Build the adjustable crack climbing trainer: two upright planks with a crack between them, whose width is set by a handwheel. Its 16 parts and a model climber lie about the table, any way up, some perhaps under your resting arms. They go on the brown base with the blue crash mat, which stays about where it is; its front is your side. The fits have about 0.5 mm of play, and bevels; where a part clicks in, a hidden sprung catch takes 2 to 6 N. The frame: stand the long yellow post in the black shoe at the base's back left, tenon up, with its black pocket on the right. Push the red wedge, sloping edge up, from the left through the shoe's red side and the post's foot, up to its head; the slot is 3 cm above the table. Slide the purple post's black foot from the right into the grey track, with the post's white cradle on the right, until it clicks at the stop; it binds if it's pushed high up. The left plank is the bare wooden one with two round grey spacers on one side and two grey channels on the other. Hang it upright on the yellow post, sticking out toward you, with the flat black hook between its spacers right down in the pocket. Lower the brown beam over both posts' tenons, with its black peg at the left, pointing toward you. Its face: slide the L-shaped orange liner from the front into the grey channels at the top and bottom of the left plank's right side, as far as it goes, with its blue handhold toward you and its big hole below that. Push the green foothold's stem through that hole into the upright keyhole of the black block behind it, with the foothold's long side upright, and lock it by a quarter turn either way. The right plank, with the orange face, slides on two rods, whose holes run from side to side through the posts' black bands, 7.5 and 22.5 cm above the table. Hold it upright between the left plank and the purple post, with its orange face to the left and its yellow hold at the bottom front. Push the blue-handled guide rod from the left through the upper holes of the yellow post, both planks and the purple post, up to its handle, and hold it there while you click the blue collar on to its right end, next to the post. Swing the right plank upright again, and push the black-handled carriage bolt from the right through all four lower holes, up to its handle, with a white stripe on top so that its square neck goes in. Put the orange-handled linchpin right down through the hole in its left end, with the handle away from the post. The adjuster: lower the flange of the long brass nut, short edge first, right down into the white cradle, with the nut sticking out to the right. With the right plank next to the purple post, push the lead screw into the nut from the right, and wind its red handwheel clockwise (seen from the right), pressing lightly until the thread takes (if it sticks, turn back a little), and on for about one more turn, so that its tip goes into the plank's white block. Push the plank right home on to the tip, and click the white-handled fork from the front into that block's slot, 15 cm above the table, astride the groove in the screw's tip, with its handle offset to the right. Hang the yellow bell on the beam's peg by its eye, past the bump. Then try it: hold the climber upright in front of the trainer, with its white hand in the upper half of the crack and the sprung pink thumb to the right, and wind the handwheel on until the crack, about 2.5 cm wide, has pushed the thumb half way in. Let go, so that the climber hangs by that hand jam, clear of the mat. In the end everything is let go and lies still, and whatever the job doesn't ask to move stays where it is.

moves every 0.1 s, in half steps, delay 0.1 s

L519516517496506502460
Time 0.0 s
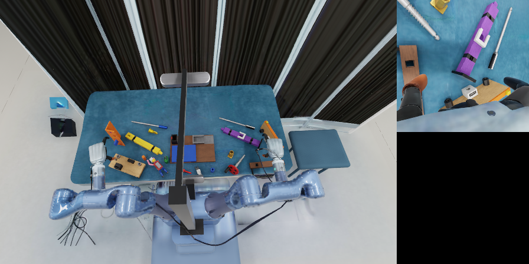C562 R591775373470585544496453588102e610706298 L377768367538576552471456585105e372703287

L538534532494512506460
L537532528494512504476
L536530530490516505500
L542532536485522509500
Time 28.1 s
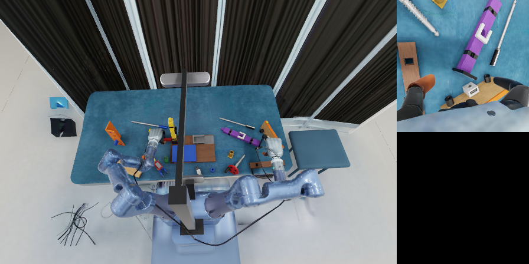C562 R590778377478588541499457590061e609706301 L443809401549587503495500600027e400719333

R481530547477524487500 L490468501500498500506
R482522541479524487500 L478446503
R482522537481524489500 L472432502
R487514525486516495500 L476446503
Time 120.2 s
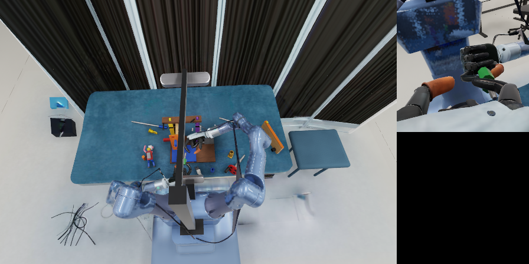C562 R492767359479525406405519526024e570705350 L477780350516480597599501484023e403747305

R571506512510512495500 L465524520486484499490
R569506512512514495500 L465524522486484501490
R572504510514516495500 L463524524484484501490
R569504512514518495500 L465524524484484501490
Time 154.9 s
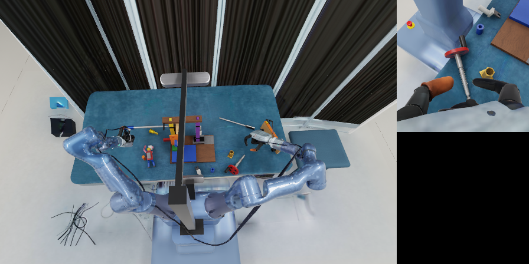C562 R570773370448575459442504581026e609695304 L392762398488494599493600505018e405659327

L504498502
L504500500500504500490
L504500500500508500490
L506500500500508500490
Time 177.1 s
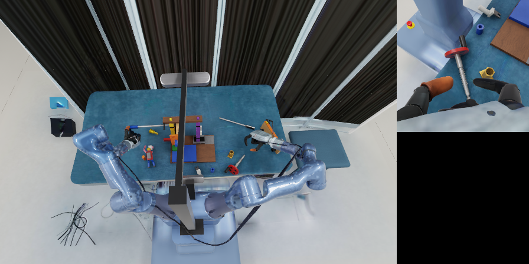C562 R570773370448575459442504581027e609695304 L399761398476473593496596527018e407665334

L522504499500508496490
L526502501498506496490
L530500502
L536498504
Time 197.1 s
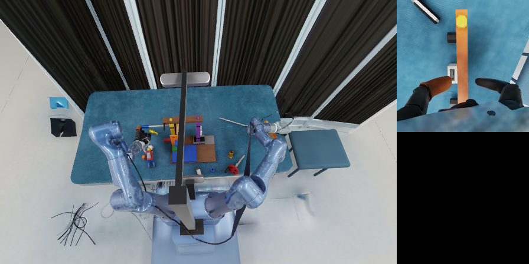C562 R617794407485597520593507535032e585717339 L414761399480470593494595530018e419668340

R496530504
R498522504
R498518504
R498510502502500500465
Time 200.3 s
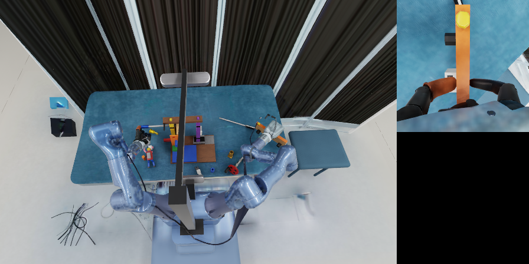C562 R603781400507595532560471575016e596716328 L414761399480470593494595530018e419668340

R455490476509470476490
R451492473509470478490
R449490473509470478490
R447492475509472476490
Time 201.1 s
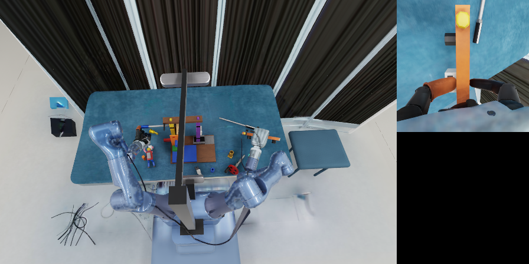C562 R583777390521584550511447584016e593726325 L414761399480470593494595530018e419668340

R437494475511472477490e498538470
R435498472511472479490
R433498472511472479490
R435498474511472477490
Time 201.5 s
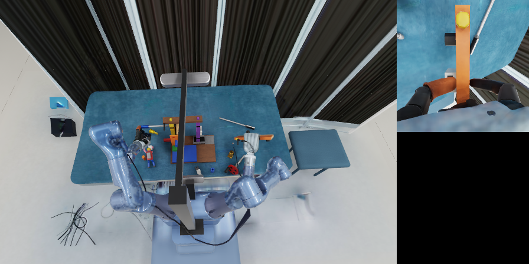C562 R571776385524576560485441580016e592732321 L414761399480470593494595530018e419668340

R431496474511472477490e498526472
R429498474511472477490e504524466
R429500474509472478490
R427502474509472476490
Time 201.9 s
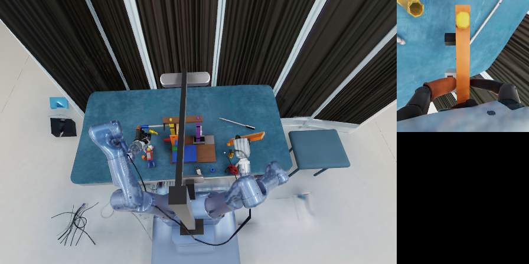C562 R557775380524566571460441570016e590737318 L414761399480470593494595530018e419668340

R425502476509474476490e495516486
R453500485507484486490e505510476
R455502486507484486490
R443502481509480478490
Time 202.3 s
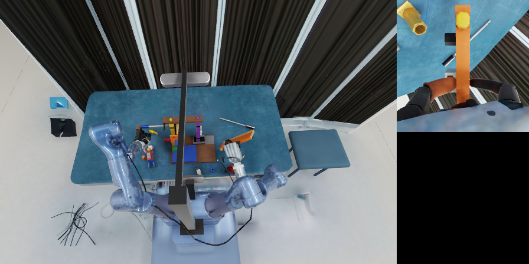C562 R547775376523558578442444559016e589739317 L414761399480470593494595530018e419668340

R449504483505482486490
R449502485505484486490
R439504483507480478490e496504502
R447504485505482486490e498504498
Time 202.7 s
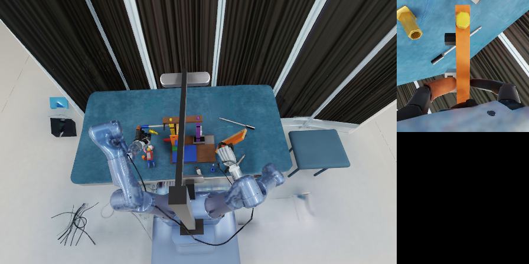C562 R535776373519552583428450548016e587740318 L414761399480470593494595530018e419668340

R453504487505484486490
R441504485509480478490
R447504485505482484490
R447506487505484486490
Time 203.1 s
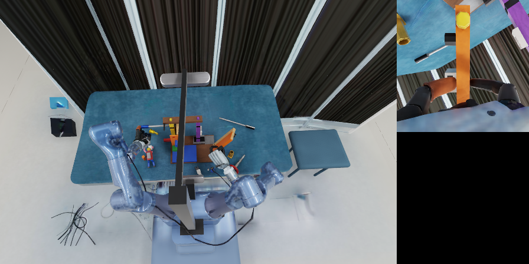C562 R526776370515546588417457537016e586740321 L414761399480470593494595530018e419668340

R437506487507480480490
R445506487505484484490
R447506489505484484490
R435508488507480478490
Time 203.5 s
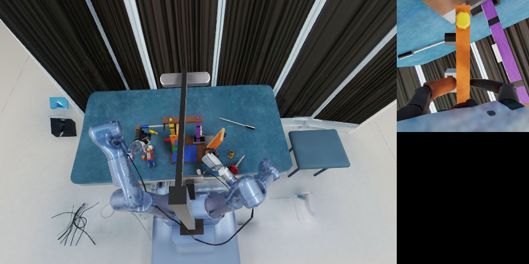C562 R516777369511539591409467525016e583739325 L414761399480470593494595530018e419668340

R446508491505484484490
R448508495503484484490
R436510497507482478490
R448508497505484484490
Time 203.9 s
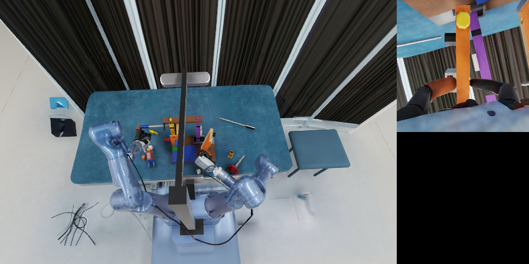C562 R504779368504534594403480512016e579737330 L414761399480470593494595530018e419668340

R448512503505486484490
R437514511507482478490
R449510509505486482490
R461510526505488484490
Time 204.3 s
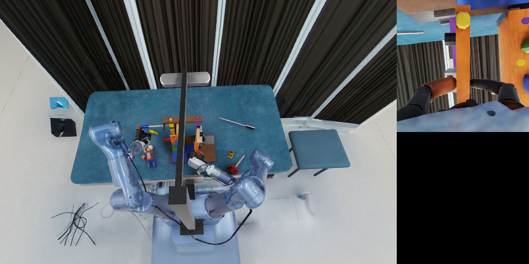C562 R493781369498530595400492501016e574734337 L414761399480470593494595530018e419668340

R460516542507486484490
R461514546509486484490
R476510541506494492490
R488504537
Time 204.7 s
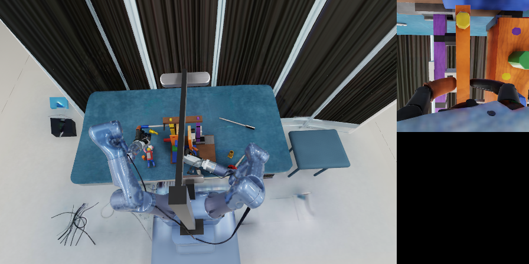C562 R487784377493526596400501493016e569730342 L414761399480470593494595530018e419668340

R492504532
R493502524500502502490
R495502518
R495502514
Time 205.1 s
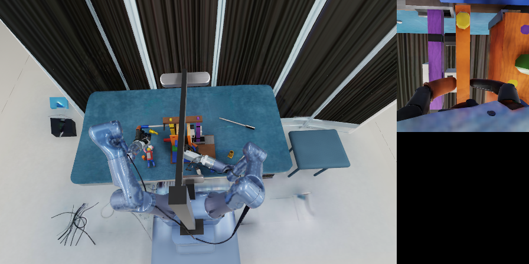C562 R486784383494526596400501494016e567730343 L414761399480470593494595530018e419668340

R497502514
R497500512
R497500512
R497500514
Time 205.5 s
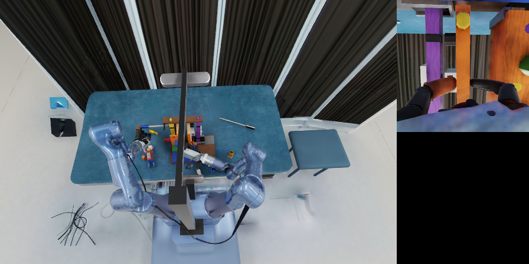C562 R486785385494526596400501494016e566730343 L414761399480470593494595530018e419668340

R497500512502502502490
R498500506e502508496
hold
hold
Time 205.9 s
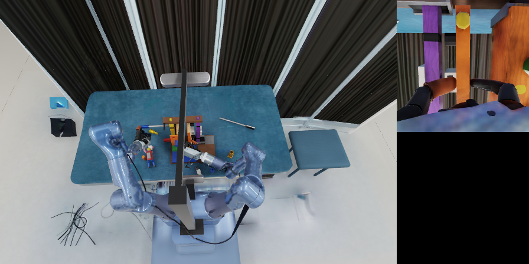C562 R486784387495525597400500495016e566731343 L414761399480470593494595530018e419668340

hold
hold
R502500500508500502490
R504500500518500503490
R504500496514500503490
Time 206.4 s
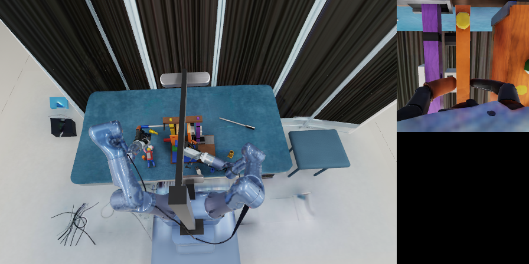C562 R486784388495519598400499495016e565732342 L414761399480470593494595530018e419668340

R500500494
hold
hold
hold
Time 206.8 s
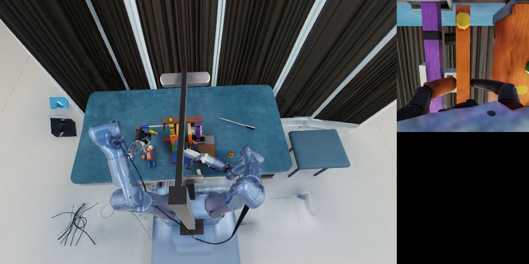C562 R486784387495517598400499495016e565735341 L414761399480470593494595530018e419668340

R502500500 L502500500
R504500500
L506500500
L510500501
L514500501
L518500501
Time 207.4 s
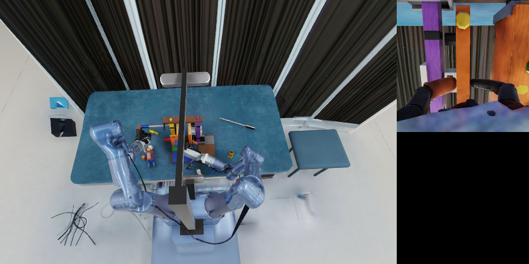C562 R487785387494517598400499495016e565735341 L415761399479470593494595530018e421668341

L518500501
L518500501
L518500501
L518500501
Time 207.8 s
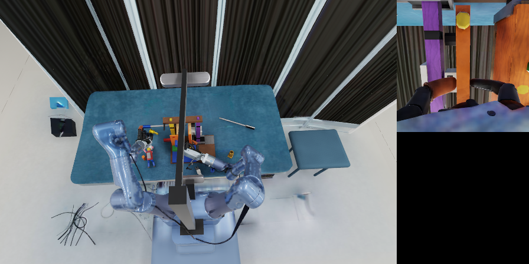C562 R487784387494517598400499495016e565735341 L418761399479470593494595530018e423668341

L516500501
L518500501
L520500501
L516500499
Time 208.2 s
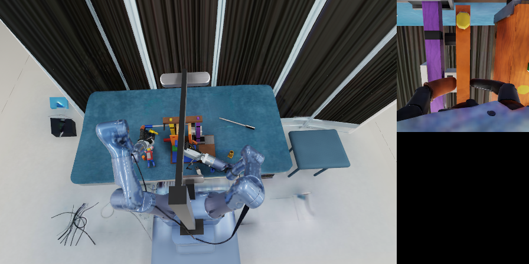C562 R487784387495517598400499495016e565735341 L420761399479470593494595530018e425668342

L518500501
L520502501
L524502501
L528502502
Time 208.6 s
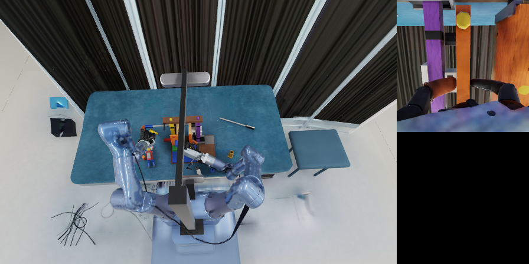C562 R487784387495517598400499495016e565735341 L420761399477469593493595530018e427668342

L532500502
L536500500
L534500500
L540502502500506498490
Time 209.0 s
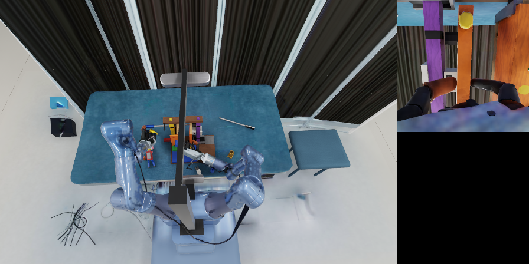C562 R487784387495517598400498495016e565735341 L421760399476469592492595529018e429668343

R500500500 L500500500500500500490
L500500500500500500490
hold
L504500500
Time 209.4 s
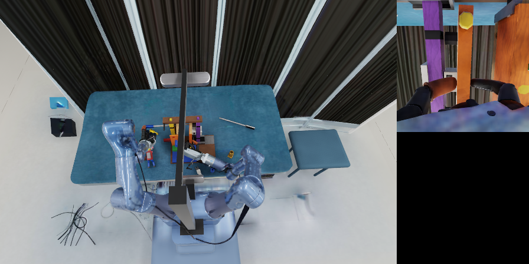C562 R487784387495517598400498495016e565734341 L421760399475469592492595529018e430668343

L504500500
L504500500
R500500502502498496490 L504500500
R498498504504496492490 L504500500
R496498504504496496490 L508500500
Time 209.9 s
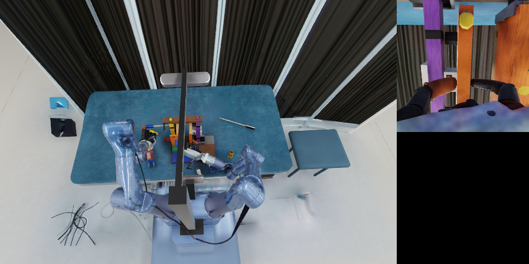C562 R487784388494516599400501494016e565734341 L421760399475469592491595529018e431668343

R496498504 L512500501
R496496500 L512500501
R496494498 L510500501
R498494496 L510500501
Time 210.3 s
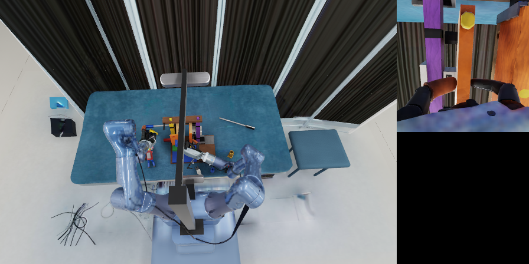C562 R487784388493515599400502493016e565733342 L421760399474469592491595529018e431668343

R498496496 L510500501
R498496496 L510500501
R498498496 L510500501
R500500496 L510500501
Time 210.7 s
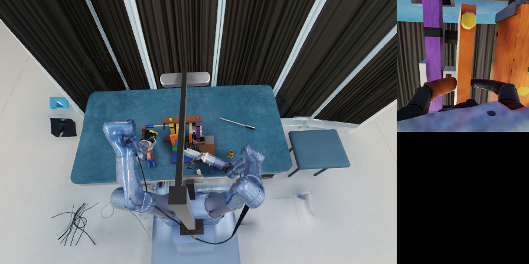C562 R487784388493515599400502493016e565733342 L421760399474469592491595529018e431668343

R500502496 L510500501
R500502498 L510500501
R498504498 L510500501
R498504500 L510500501
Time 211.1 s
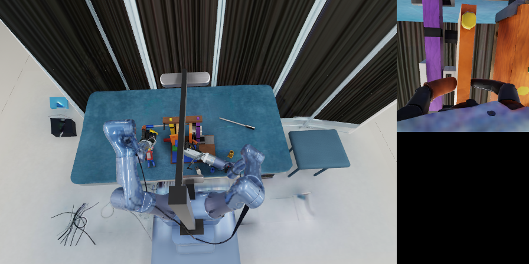C562 R487784388493515599400501493016e565733341 L421760399474469592491595529018e431668343

L510500501
R500502500 L510502501
R500502502 L510502501
R498500502 L510502501
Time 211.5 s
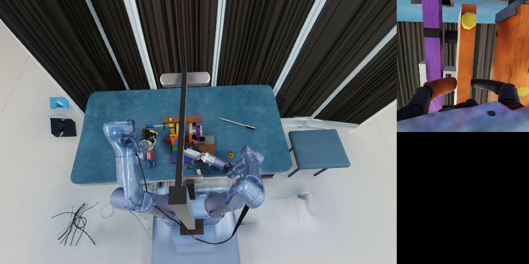C562 R487784388493515599400501492016e565734341 L421760399474469592491595530018e431668343

R498498502 L510502501
R500498500 L510502501
R500498498 L510500501
L510500501
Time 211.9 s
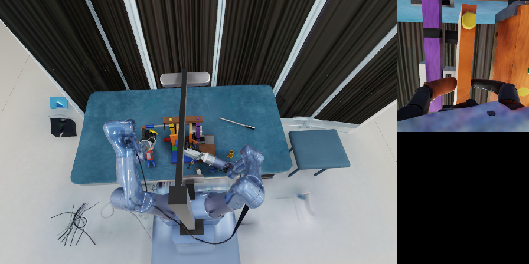C562 R487784388493515599400501492016e565733342 L421760399474469592491595530018e431668343

L510502501
L510502501
L510500501
L510502501
L510502501
L510500501
L510500501
L506500500500506500490
L504500500500508502490
L506500500500506502490
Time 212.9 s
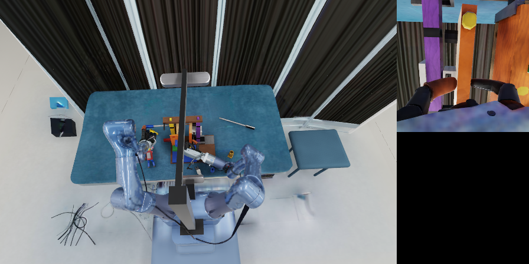C562 R487784388493515599400501492016e565733342 L421760399476469592491595530018e431668343

L506500500
L506500500
L506500500
L506500500
L506500500
L506500500
L506500500
L510500501
L516500501
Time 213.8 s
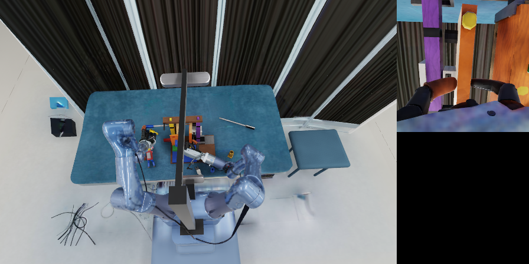C562 R487784388493515599400501492016e565733342 L421760399476469592491595530018e431668343

L522500501500506498490
L526500501500510496490
L530500502500510496490
L536500502500506500490
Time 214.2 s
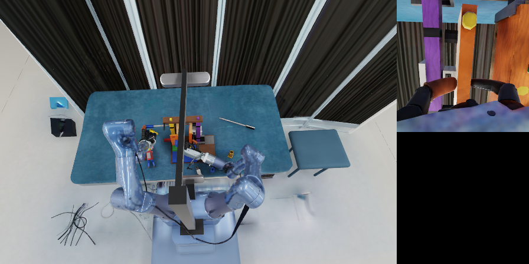C562 R487784388493515599400501492016e565733342 L421760399476469592491595530018e431668343

L500500500500500500490
L500500500500500500490
hold
hold
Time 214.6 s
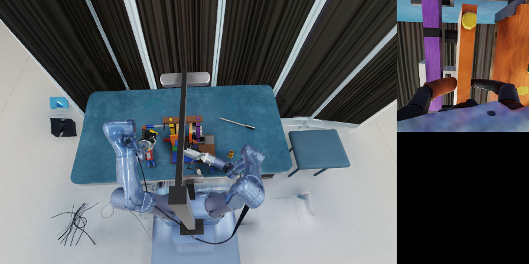C562 R487784388493515599400501492016e565733342 L421760399475469592491595530018e431668343

hold
hold
R500500500504496496490
R500500500510492493490
R498500502508494492490 L506500500
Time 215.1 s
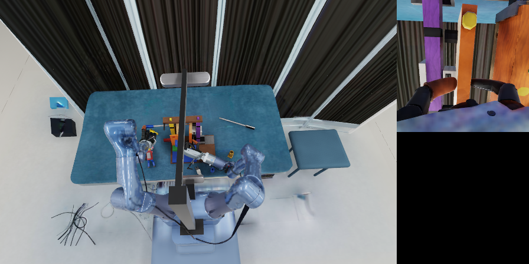C562 R487784388492512599400504491016e565733342 L421760399475469592491595530018e432668343

R496498502 L510500501
R494496498 L510500501
R496494496 L510500501
R496494494 L508500500
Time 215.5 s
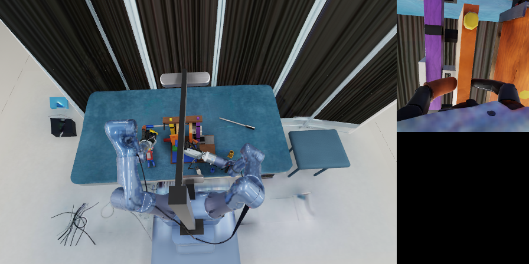C562 R487784388491512599401506490016e565732342 L421760399475469592490595530018e433668343

R496496494 L508500500
R496498494 L508500500
R496500494 L508500500
R498502494 L508500500
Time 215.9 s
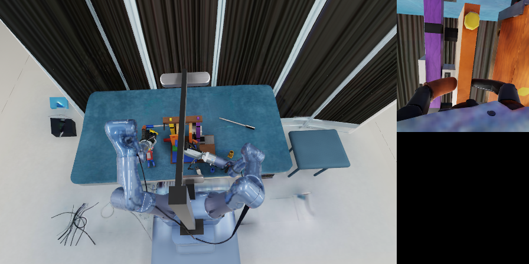C562 R487783388491511599401506490016e565732342 L421760399475469592490595530018e433668343

R498504494 L508500500
R496506494 L508500500
R496508496 L508500500
R498508498 L508500500
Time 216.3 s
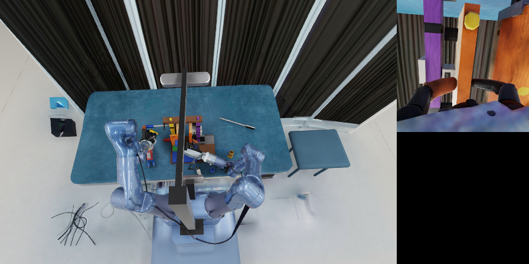C562 R487783388491510599401505490016e565732342 L421760399475469592490595530018e433668343

R498508498 L508500500
R498508500 L508500500
R498506502 L508500500
R498504500 L508500500
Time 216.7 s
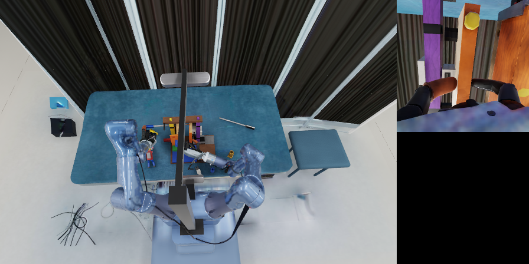C562 R487784388490511599401505490017e565733342 L421760399475469592490595530018e433668343

R498500500 L508500500
R498500498 L508500500
R498502494 L508500500
R498502496 L508500500
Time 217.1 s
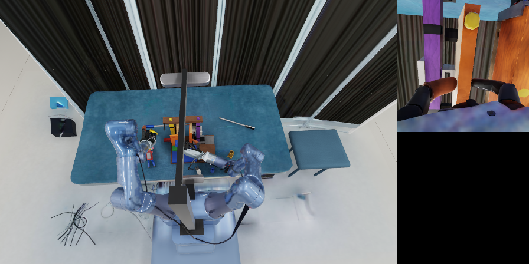C562 R487784388490511599401505490017e565732342 L421760399475469592490595530018e432668343

R498502496 L508500500
R498502496 L508500500
R498502496 L508500500
R498502496 L508500500
R498502496 L508500500
R498502496 L508500500
L508500500
L506500500500506500490
L504500500500508502490
L504500500500508502490
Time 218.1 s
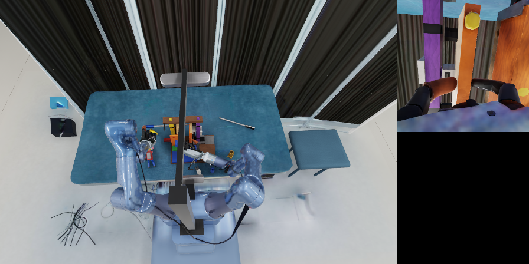C562 R487784388490511599401505490017e565732342 L421760399477469592490595530018e432668343

L504500500
L504500500
L504498500
L504498500
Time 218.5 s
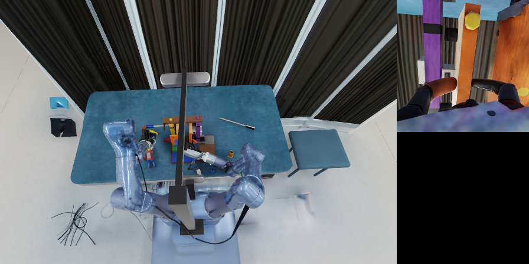C562 R487784388490511599401505490017e565732342 L421760399478469592490595530018e431668343

L504500500
L504500500
L504500500
L510500501
L514500501
L520500501
L526500501498506496490
L530500502500510492490
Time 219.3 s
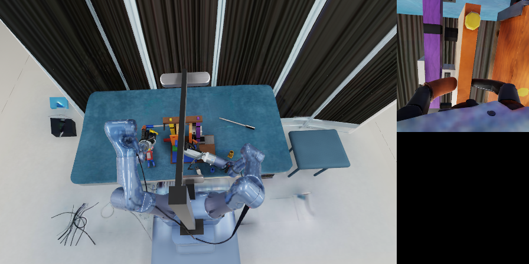C562 R487784388490511599401505490017e565732342 L421760399477469592490595529018e432668343

L536500502500510492490
L500500500500500500490
hold
hold
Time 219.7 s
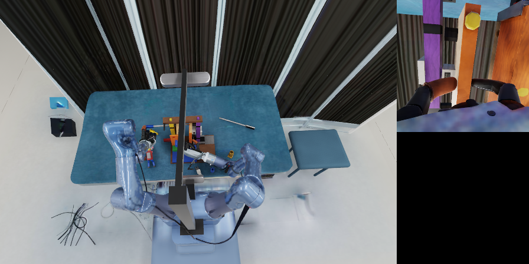C562 R487784388490511599401506490017e565732342 L421760399476469592491595530018e431668343

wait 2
R500500500504496496490
R500502498508492494490
R498500502508494494490 L506500500
R496498506 L510500501
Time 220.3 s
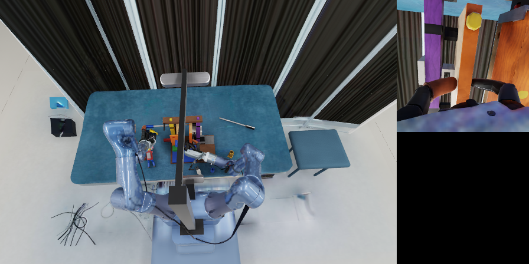C562 R487784388488508599401509487017e565732343 L421760399476469592491595530018e431667343

R496494504 L510500501
R498490502 L510502501
R500488498 L508502500
R500490498 L508500500
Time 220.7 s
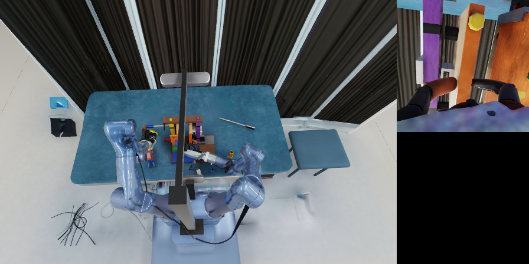C562 R487784387487508599401510486017e565732343 L421760399476469592491595530018e432667343

R500492498 L508500500
R502494498 L510500501
R502498498 L510500501
R502502498 L508500500
